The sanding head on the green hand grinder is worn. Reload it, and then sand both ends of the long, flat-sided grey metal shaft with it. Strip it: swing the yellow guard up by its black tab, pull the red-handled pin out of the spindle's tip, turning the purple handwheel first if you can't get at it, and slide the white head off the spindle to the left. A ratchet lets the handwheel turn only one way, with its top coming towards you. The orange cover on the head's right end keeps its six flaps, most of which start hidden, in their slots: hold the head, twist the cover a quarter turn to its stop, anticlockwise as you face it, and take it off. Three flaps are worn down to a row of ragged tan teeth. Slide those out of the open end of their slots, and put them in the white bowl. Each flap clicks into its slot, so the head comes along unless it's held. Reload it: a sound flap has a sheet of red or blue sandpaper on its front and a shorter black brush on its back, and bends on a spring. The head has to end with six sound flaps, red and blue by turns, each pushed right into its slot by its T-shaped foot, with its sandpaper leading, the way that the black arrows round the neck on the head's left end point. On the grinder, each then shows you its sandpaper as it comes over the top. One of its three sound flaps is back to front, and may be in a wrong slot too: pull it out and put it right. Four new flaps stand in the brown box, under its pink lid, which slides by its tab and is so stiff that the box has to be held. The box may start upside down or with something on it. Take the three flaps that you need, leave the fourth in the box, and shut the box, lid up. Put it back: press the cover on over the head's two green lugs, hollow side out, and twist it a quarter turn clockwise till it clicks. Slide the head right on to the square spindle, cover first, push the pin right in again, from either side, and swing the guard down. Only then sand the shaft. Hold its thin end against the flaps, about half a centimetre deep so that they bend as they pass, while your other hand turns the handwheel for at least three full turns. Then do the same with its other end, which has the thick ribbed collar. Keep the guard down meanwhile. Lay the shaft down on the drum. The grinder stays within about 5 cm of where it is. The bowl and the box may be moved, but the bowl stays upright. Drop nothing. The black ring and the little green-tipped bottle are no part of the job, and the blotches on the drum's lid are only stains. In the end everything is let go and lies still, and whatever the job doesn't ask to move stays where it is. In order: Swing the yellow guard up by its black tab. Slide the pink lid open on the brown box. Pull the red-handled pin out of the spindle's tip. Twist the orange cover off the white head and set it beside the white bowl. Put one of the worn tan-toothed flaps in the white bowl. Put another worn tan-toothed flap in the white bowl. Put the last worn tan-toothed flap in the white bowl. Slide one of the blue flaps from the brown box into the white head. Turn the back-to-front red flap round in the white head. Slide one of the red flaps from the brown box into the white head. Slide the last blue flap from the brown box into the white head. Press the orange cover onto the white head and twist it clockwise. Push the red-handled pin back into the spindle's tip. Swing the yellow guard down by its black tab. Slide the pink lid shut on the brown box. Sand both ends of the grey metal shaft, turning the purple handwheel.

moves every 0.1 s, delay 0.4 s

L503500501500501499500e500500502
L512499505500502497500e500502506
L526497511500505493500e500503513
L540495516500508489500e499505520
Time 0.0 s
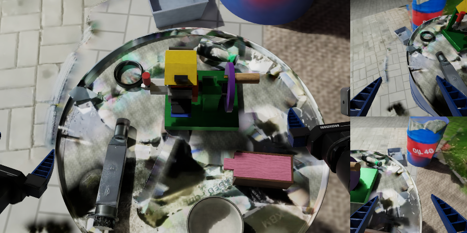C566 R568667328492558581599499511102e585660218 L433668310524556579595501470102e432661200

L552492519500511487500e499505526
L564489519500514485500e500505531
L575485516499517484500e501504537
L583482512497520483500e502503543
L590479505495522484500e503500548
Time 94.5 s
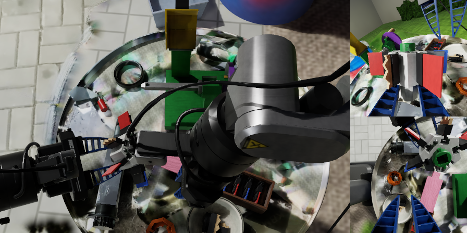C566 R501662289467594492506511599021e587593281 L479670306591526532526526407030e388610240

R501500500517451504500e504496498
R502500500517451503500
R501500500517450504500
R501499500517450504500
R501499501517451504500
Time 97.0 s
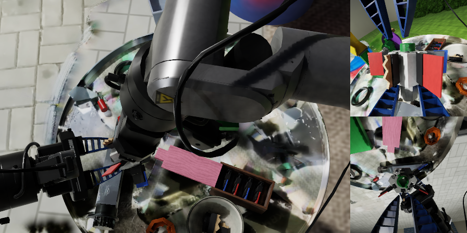C566 R479649305471596503480497402021e566582284 L479670306591526532526526407030e388610240

hold
hold
hold
hold
R497505501501499500500
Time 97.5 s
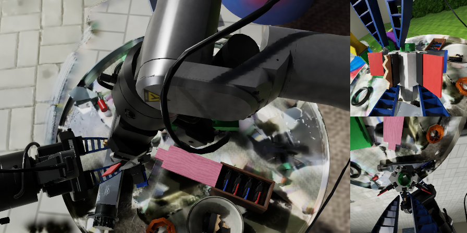C566 R477650306471596504482498402021e563581284 L479670306591526532526526407030e388610240

R493510502
R492513502
R492513502501500501500
R495508501
R499503499
R500501499500500500479
R500501499500500500479
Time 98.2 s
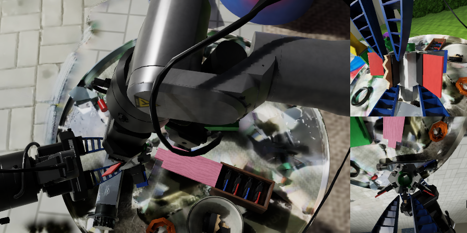C566 R475653307471595505482500402021e561582284 L479670306591526532526526407030e388610240

R500501499500500500491
R500500500500500500492
R500500500500500500492
R500501500500500500492
R504493499
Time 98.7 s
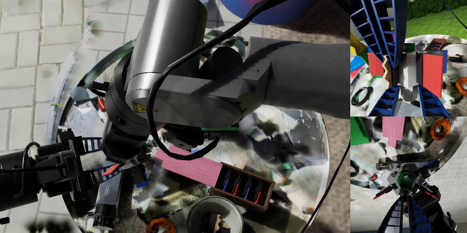C566 R474655307470595505482500402008e561583284 L479670306591526532526526407030e388610239

R509485498
R513480498
R513480498
R513480498
R512480498
R517486494497503499492
R521492489494506497492e513486495
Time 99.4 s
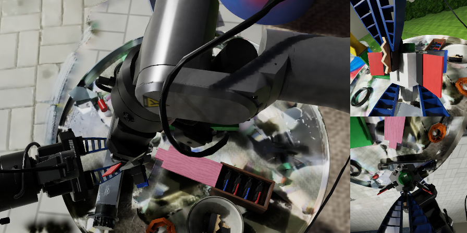C566 R477649306470595505483500402008e564580284 L479670306591526532526526407030e388610239

R524502485491509495492e512488495
R526510484490511494492
R527514482489512494492
R527514480488512494492
R526515480488512494492
